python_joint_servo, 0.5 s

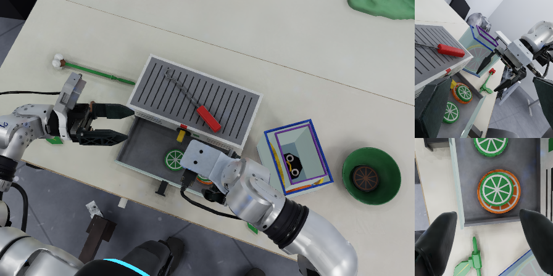R joints -88 -35 59 -12 46 76 38, 252 16 85, 1 38 -93, 100 -1 1, 58. L joints -5 74 13 6 -82 41 -67, 255 191 171, 42 -91 -3, -69 -34 64, 75. Camera 135 -28 827, 24 11 -96, 44 -90 0
right.servo_j([-1.530, -0.610, 1.032, -0.212, 0.796, 1.328, 0.671])
right.gripper.move(0.058)
left.servo_j([-0.090, 1.289, 0.231, 0.107, -1.432, 0.711, -1.162])
left.gripper.move(0.075)

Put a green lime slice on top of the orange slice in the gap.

right.servo_j([-1.667, -0.427, 1.197, 0.042, 0.732, 1.324, 0.757])
left.gripper.move(0.076)
